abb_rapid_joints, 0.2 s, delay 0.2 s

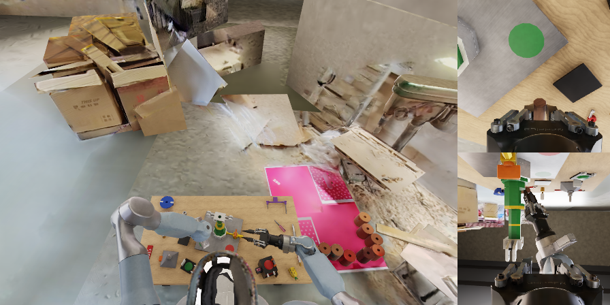R joints -53 40 2 86 -131 -20 64, 409 -107 561, 21 98 -1, -98 21 -1, 30. L joints 144 69 -70 -96 13 32 48, 513 173 398, 43 25 -87, -51 86 0, 20. Camera -59 1 1676, 68 -3 -74, -1 -100 2
T_ROB_R: MoveAbsJ [-52.5,39.8,2.1,85.8,-131.5,-20.4,63.9], vmax, fine, tool0;
T_ROB_R: g_MoveTo 30.5;
T_ROB_L: MoveAbsJ [144.1,69.3,-70.5,-95.6,12.8,32.3,47.8], vmax, fine, tool0;
T_ROB_L: g_MoveTo 19.9;

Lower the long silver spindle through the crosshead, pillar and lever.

T_ROB_R: g_MoveTo 30.4;
T_ROB_L: MoveAbsJ [139.6,64.6,-65.0,-107.8,25.8,28.1,44.1], vmax, fine, tool0;
T_ROB_L: g_MoveTo 2.8;
